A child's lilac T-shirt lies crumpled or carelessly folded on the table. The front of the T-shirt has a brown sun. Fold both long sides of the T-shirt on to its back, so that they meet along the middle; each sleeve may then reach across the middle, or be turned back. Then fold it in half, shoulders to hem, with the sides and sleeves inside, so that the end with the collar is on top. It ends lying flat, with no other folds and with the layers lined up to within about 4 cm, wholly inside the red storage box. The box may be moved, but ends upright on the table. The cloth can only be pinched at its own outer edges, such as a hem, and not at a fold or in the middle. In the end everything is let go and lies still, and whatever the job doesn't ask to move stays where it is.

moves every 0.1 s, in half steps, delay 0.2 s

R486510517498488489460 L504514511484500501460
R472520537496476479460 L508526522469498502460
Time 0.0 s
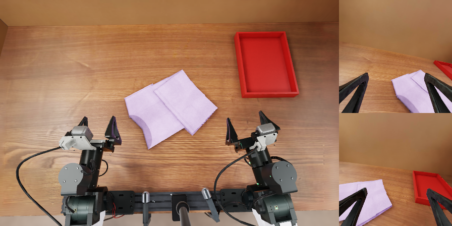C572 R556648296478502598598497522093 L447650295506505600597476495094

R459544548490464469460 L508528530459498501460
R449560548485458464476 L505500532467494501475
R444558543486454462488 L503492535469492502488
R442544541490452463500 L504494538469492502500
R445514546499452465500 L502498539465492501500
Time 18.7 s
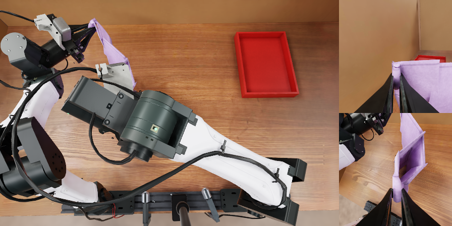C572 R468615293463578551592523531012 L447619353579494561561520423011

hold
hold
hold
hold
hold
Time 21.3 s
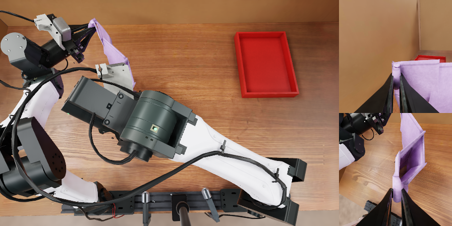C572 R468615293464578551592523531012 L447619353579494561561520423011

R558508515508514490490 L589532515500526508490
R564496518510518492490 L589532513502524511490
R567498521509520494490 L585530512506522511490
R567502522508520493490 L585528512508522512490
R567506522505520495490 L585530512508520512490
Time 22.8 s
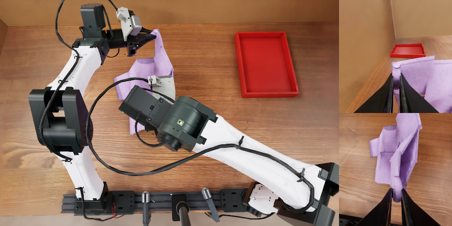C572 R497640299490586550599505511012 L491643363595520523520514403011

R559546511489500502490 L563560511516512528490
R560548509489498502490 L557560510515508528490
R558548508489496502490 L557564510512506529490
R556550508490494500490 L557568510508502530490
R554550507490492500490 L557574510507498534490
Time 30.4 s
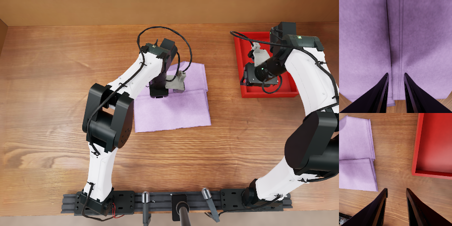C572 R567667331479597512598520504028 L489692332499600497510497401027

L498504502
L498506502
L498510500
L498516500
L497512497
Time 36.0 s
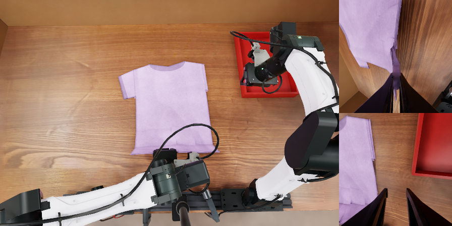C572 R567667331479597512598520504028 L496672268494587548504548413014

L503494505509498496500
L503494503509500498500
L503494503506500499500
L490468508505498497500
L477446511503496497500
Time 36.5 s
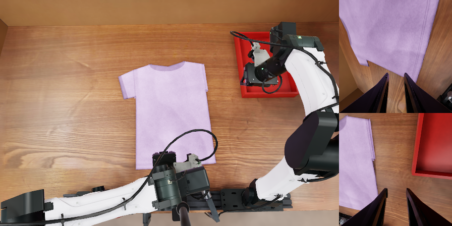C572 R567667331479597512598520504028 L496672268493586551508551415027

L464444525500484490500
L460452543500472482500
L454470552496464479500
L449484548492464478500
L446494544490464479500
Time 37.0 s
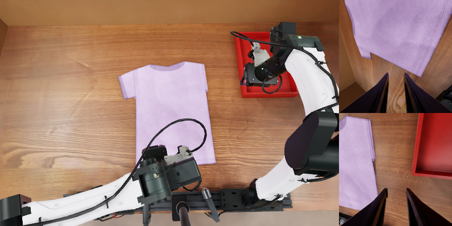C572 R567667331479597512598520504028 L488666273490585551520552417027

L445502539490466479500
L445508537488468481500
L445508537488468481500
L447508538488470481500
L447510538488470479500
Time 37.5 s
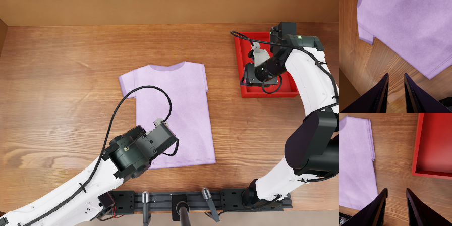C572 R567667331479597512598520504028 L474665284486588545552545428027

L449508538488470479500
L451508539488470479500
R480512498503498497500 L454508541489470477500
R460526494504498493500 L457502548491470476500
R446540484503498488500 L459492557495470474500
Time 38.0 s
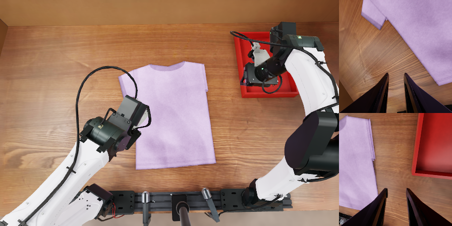C572 R567667331479597512598520504028 L460668292483592535576535445027

R432540475501498488500 L462488561498470473500
R435530478505500487500 L460486563498470473500
R441524479507502487500 L460488563500468473500
R443524480507504485500 L458488565500466473500
R443526480507504485500 L458490565500464473500
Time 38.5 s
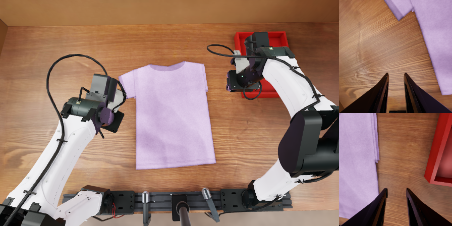C572 R556676330485598513599514509028 L447670301485596524592523468027

R463514484506504489500 L475486548503476478500
R469512483504506491500 L479488542502478480500
R472514488506506491500 L479486541502478480500
R466516487506504491500 L474488544502476482500
R475512484504502493500 L485488534503484484500
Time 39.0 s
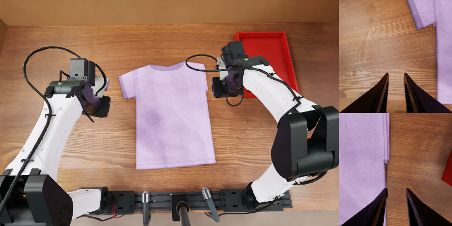C572 R546682329491598516599507510028 L437671310490598519598513488027

R483514486502504492500 L490488528503486486500
R484514486501504494500 L490486528503488486500
R483516486501502494500 L487488530503486486500
R483520484499502494500 L488488526503488488500
R484520486499502494500 L491488525503490488500
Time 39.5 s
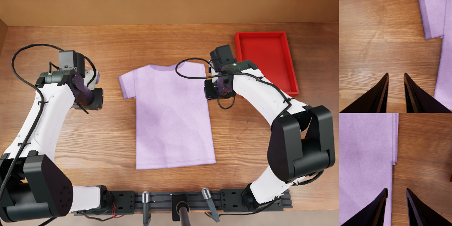C572 R541684328495598519599503510028 L432671315493598517600507501027

R486522487499502494500 L491488525503490488500
R487524485499502494500 L490488527503490488500
R489524483497502493500 L493488523503492488500
R493520484497502495500 L498488520504496491500
R497518487 L501486516504498493500
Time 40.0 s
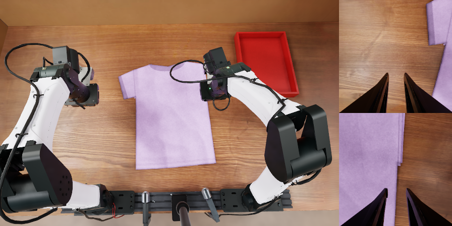C572 R538685328497598521599501510028 L429671317494599516600504508027

R499514487 L503486515504500493500
R499514487 L503486515504500493500
R499514487 L503488515504500493500
R499514487 L501488515504500493500
R500512490 L501490513503500495500
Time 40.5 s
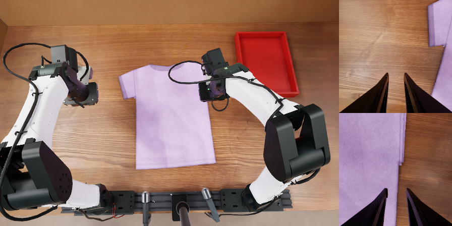C572 R537686327497598521600501510028 L429671318495599516600503509027

R499508494 L503494507
R500504498 L502498502
hold
hold
hold
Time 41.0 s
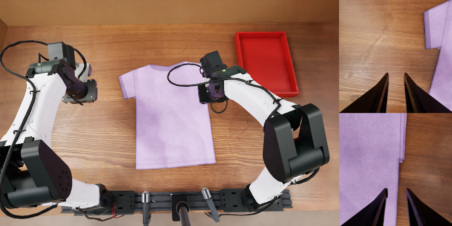C572 R537687326498598520600500509028 L430670319498599517600500510027

hold
R498514500
R498524502
R498530500
R500528498498502500500
R500522500
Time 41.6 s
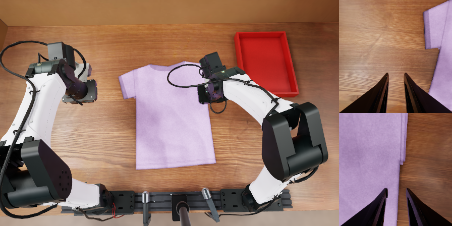C572 R537690327498598520600500510028 L430670319498599517600500510027

R500516498
R500516498
R500516500
R500518500
R500512498
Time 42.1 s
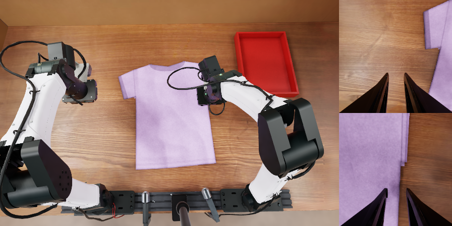C572 R537694327498598520600500509028 L430670319498599517600500510027

R500506498
hold
hold
R500500500498502500472
R500500500498502500472
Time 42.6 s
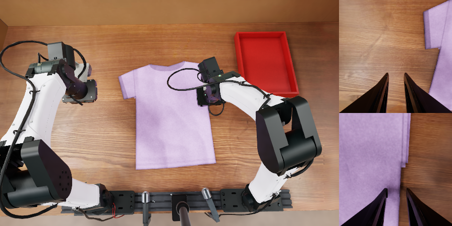C572 R537695327498598520600500509028 L430670319498599517600500509027

R500502498498500500490
R500500500500500500490
R500500500500500500490
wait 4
R496474499500500492490
R492446500501500484490
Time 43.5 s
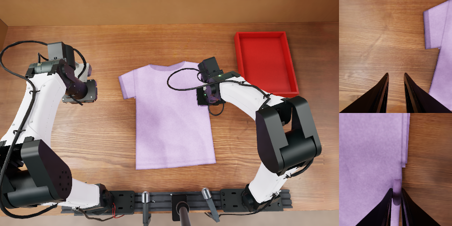C572 R537695327499598520600500508012 L430670319498599517600500509027

R479420510507500477490
R475402523513500476490
R466400525518502475490
R460406524518504475490
R451422520516506473490
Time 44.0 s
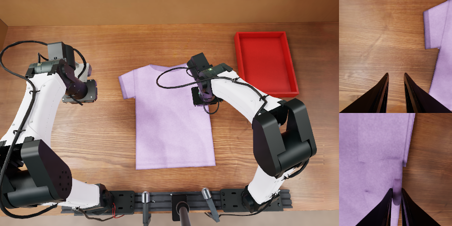C572 R533684324514598515598484512012 L430670319498599517600500509027

R447436519516506473490
R443452518516506475490
R439458518517506477490
R435472517515508487490
R432484514515508497490
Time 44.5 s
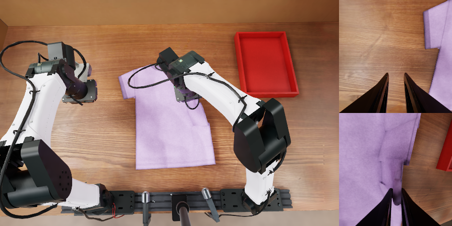C572 R521673324532593518593465513012 L430670319498599517600500509027

R434502512514508503490
R437514509511506506490
R443528506508506500490
R450536506508504491490
R468522507508504493518
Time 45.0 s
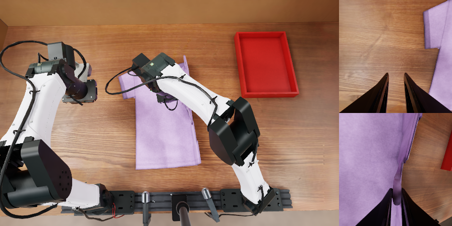C572 R507677324535591521592462511012 L430670319498599517600500509027

R485504511509504498518
R497484516510504502513
R499478516510504502500
R501482515508504502500
R499482514506502501500
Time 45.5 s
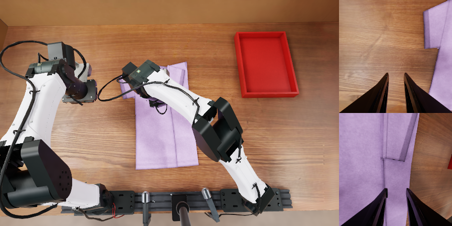C572 R503682323539590521590458510028 L430670319498599517600500509027

R500458510511502506500 L522510501
R501434506514502511500 L544520503
R501434504514502511500 L545522499500500500500
R525436518513502515517 L556534496
R549452529509502516517 L562544489498498500500
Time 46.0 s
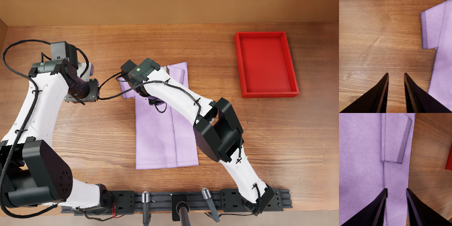C572 R502677325537589525591460507028 L434670321498598519600500507027

R570472535503500515508 L574550487
R584486538497498512500 L577550486
R580492536496496511500 L575550485496494499500
R573494530493492513500 L574554487496494499500
R569492529493492515500 L573556483494494501500
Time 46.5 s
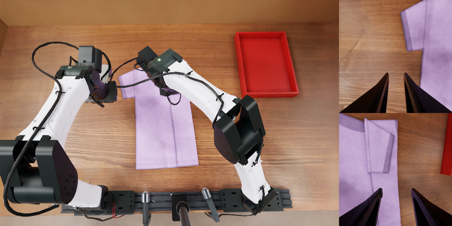C572 R513674332532591528594467501045 L446675322499598521600500505027

R569492529495492515500 L571556483494494501500
R567492531495492515500 L571556484496494501500
R565492530495490515500 L569556484496494501500
R565492532494490517500 L543544481495492503500
R565490530496490518500 L519532479493492503500
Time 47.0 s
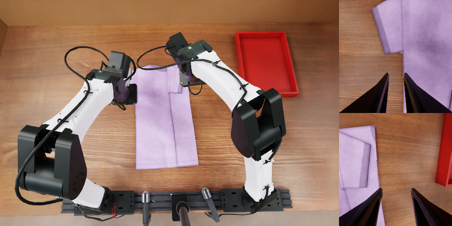C572 R529677341526593525596473500045 L462682323500597522600499503027

R563490532496490518500 L502522482495492503500
R561490531496490518500 L497522483495494503500
R560488535498490518500 L497520483496496501500
R558488543500490518500 L499520484
R557494549500492518500 L499516485
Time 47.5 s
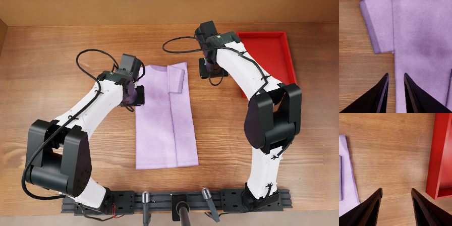C572 R545678348520596522598480500045 L466685322499598522600499505027

R555506547498490518500 L502510492
R554518542496490518500 L501506494
R557520539494490517500 L503504497
R531512525495490513500
R528510524497490514500
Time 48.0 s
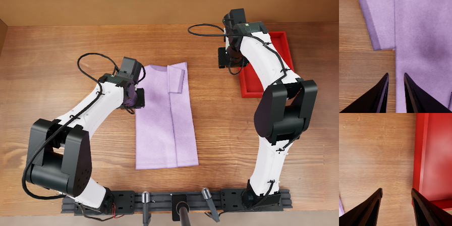C572 R561678359511597522599489499045 L466687320499598520600500507027

R526508524499490514500
R525510528499490514500
R519510516497492512500
R517510516497494512500
R511506515499494512500
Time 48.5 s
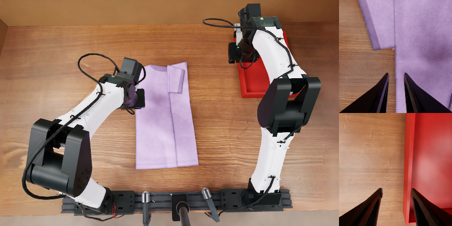C572 R569680363507598520600493499045 L466687320499598520600500506027

R511506517500494510500
R512506513500494510500
R510508510500494510500
R508506510500494510500
R508506510498494510500
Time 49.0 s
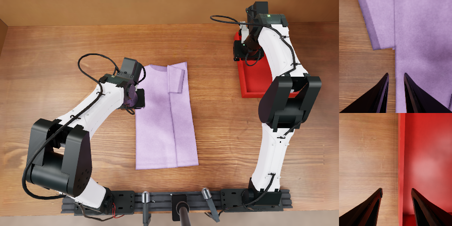C572 R572681366505598520600495499045 L466687320499598520600500506027

R508506510500494508500
R504506509500494508500
R499504506500494508500
R497504503500494508500
R496504501501494506500
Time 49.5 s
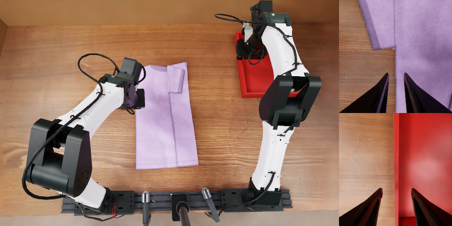C572 R575681367504598519600496500045 L466687320499598520600500506027

R496504501501494506500
R496504501501496506500
R496504499499496506500
R498504500
hold
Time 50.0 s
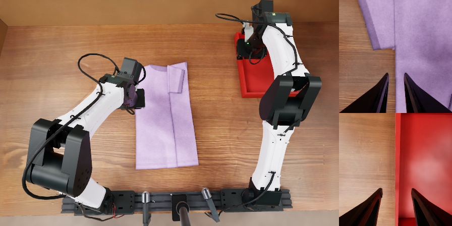C572 R574681367502598520600498501045 L466687320499598520600500506027

hold
hold
hold
hold
hold
